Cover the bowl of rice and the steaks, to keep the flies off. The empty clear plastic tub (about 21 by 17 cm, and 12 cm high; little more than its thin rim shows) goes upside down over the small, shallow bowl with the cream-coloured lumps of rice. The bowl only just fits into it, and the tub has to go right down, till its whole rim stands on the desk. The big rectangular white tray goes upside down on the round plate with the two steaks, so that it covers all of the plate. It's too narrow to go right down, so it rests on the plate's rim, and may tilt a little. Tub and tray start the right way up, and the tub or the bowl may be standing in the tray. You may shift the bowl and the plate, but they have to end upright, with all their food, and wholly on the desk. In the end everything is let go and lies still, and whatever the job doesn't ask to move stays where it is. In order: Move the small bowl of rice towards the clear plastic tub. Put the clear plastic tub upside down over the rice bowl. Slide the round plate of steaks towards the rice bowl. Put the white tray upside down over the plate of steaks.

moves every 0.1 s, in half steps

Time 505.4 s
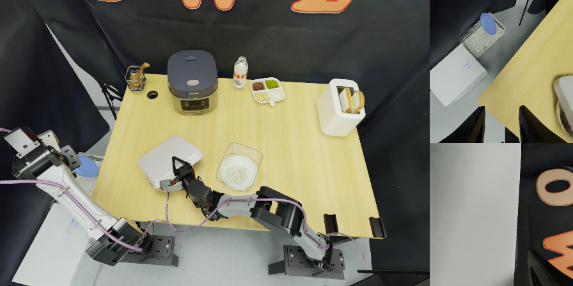C560 R457712352446504584498400504046 L380676334470586541582501558029

R515480510504510511500
R515480510504510511500
R515480510504510511500
R515480510504510511500
R515480510504510511500
R515480510504510511500
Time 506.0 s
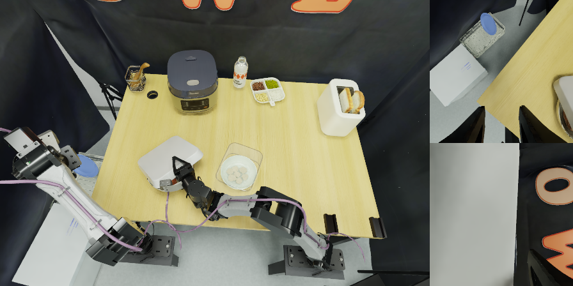C560 R457711352446503584499400503046 L380676334470586541582501558029

R514482508503510510500
R511488507501506506500
R507494505
R504498502
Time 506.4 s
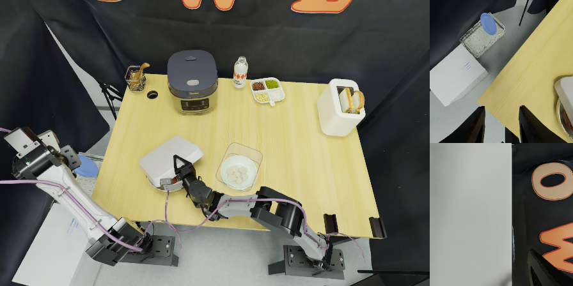C560 R459709353448501586502400502046 L380676334470586541582501558029

R504498502
R504498502
R504496502
R504498502
R504498502
R504498502
R504498502
R504498502
R502498503
R494496506498496497524
R485496506498488492524
R477502504494482485513
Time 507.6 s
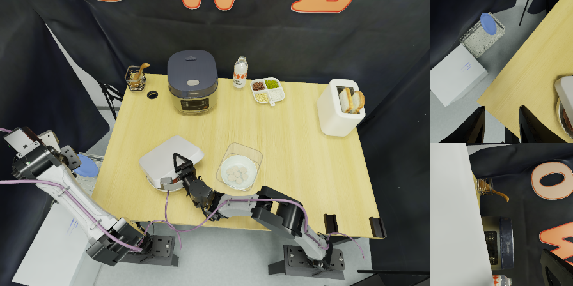C560 R459708353448501585502400503069 L380676334470586541582501558029

R470508501491478480500
R469514499486480476500
R471520498483482475500
R476530495478486474500
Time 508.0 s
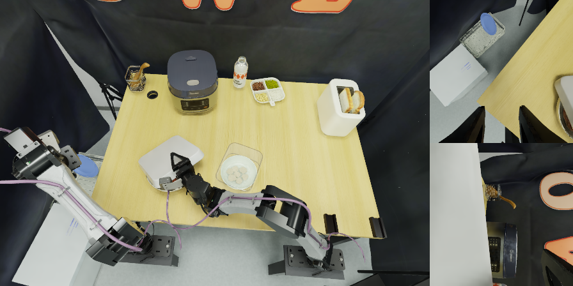C560 R457709353444511582493401508070 L380676334470586541582501558029

R482538492474488475500
R490542490472490475500
R496544489470492476500
R505546485467496475500
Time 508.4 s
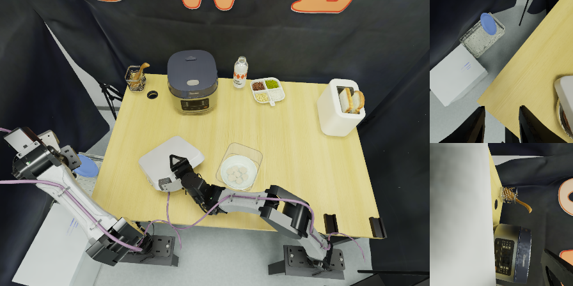C560 R456714352444526579483403519070 L380676334470586541582501558029

R513544483467498475500
R523548468468498477500
R530554455470496476500
R534568451476496479500
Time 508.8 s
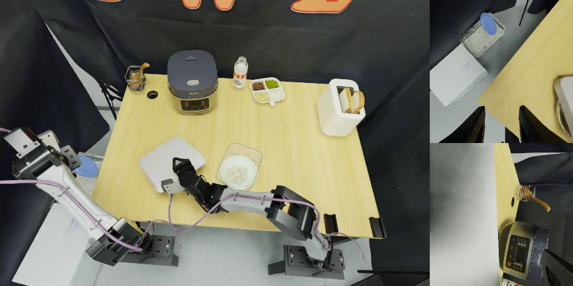C560 R460718349447539576477408531070 L380676334470586541582501558029

R537586444482494480500
R530596448486494483500
R522592458489494485500
R513574474493496492500
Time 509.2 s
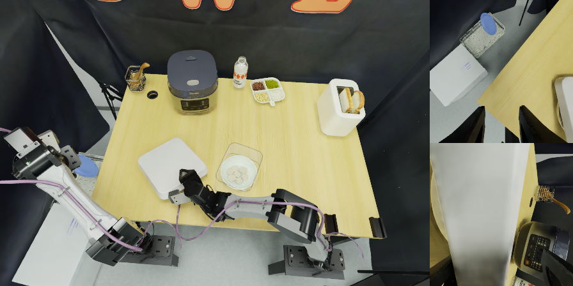C560 R465728342449547572470412536070 L380676334470586541582501558029

R509570483496498493500
R508574486495498491500
R509584483495498487500
R512596481493496483500
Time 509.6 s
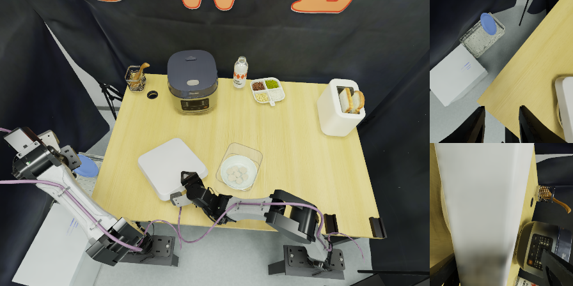C560 R467731341448545572472411536070 L380676334470586541582501558029

R518604478491496480500
R520604479491496480500
R522600478491496480500
R525598474491496480500
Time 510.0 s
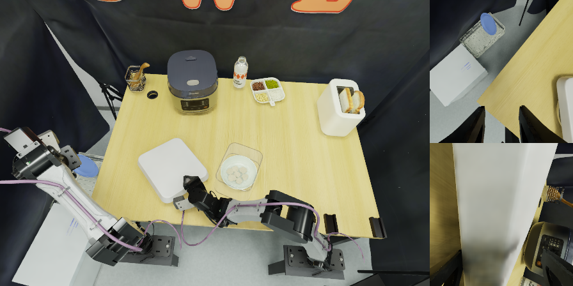C560 R469738339450548571469413537070 L380676334470586541582501558029

R526596469491496480500
R533588460492496482500
R538582453494496481500
R545562446495498482500
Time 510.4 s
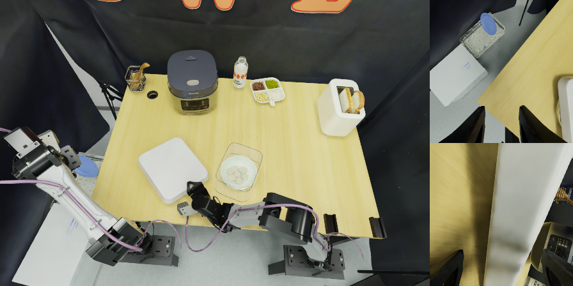C560 R472743335450550571467414538070 L380676334470586541582501558029

R544532445495498487500
R542500448494498485500
R533468460494498485500
R527436471494500485500
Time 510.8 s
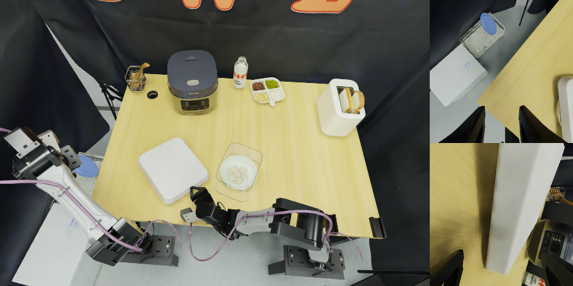C560 R476738328449549571468413537070 L380676334470586541582501558029

R531430470495500482500
R538432462494498478500
R540434457493498476500
R533474465492498474500
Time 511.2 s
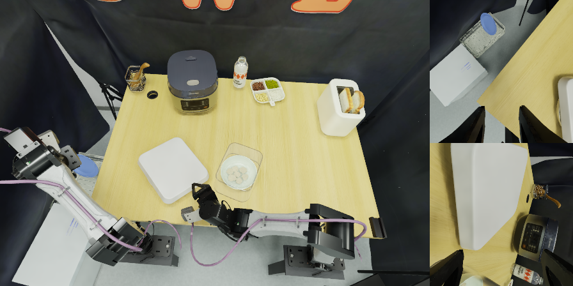C560 R479716323447546572471411536070 L380676334470586541582501558029

R525512479492498474500
R517548490491498473500
R514558492491498473500
R509552492493498476500
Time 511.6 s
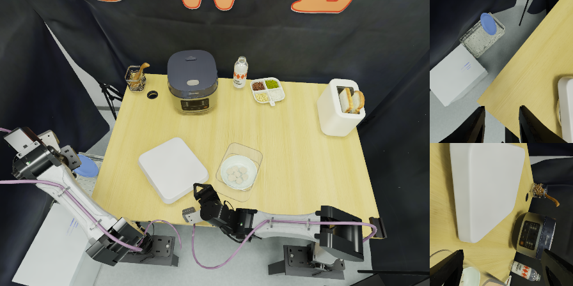C560 R481714322449548571469412537070 L380676334470586541582501558029

R508548493495498480500
R506544494494498481500
R506544494494498481500
R503544494494498481500
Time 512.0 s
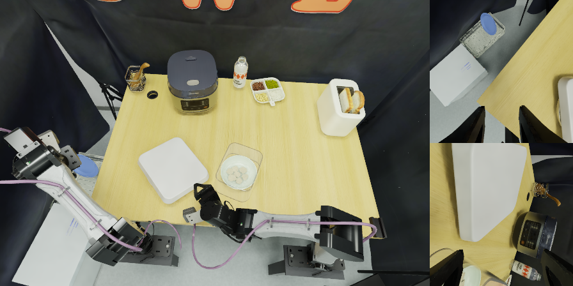C560 R481714322450548571468413537070 L380676334470586541582501558029

R503544494495498482500
R503542494495498482500
R503542494495496482500
R503542494495496482500
R503542494495496482500
R503542494495496482500
R503542494495496482500
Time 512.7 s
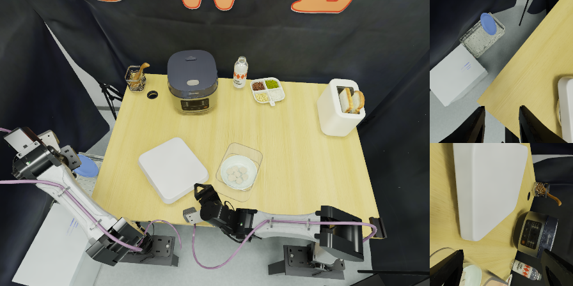C560 R482715322450549571468413537070 L380676334470586541582501558029

R501540495495496482500
R500534496496496486500
R498522497497498490500
R498510497499498494500
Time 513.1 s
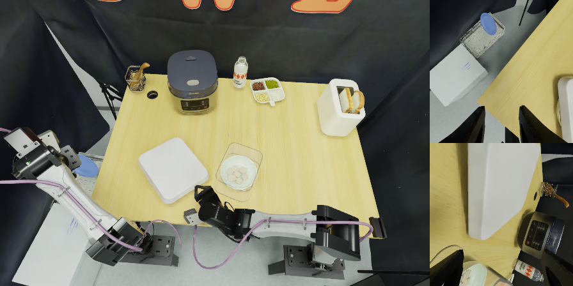C560 R482718322453553571463415538070 L380676334470586541582501558029

R496508498
R495510496
R496508498
R496508498
R495508496
R496508498
R496508498
R496508498
R495508496
R496508498
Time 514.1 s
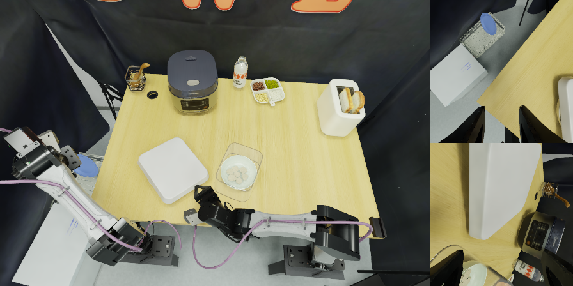C560 R482718322453553570463416539070 L380676334470586541582501558029

R496508498
R496506498
R496506498
R496506498
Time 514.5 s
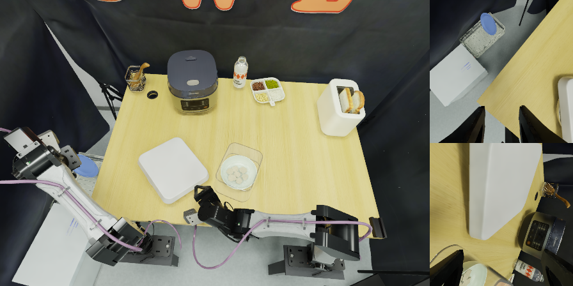C560 R482719322453553570462416539070 L380676334470586541582501558029

R498506497
R498506497
R498506497
R496506498
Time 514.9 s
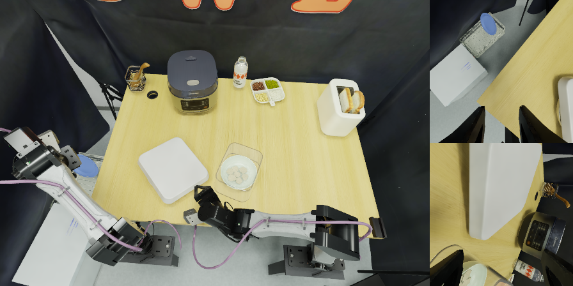C560 R482719322453553570462416539070 L380676334470586541582501558029

R498506497
R498506497
R496504498
R496504498
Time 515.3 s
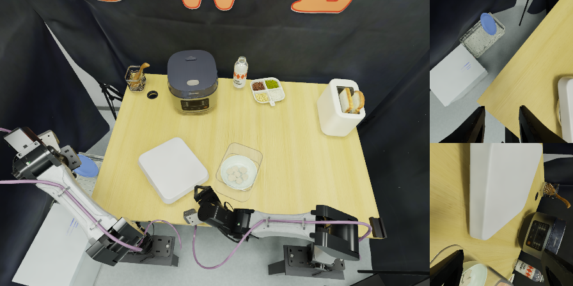C560 R482719322453553570462416539070 L380676334470586541582501558029

R496504498
R498504497
R498504497
R498504497
R498502497
R499502498
done
